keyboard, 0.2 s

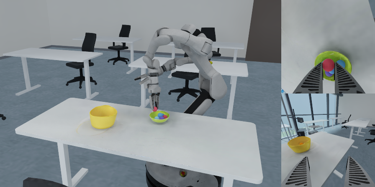R -24 642 2064, -88 37 -31, -33 1 95, 119. L 109 762 1768, 5 96 -29, 73 16 67, 36. Camera 859, 0 34 94, 100 0 0

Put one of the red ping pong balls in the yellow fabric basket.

L> f1 x3
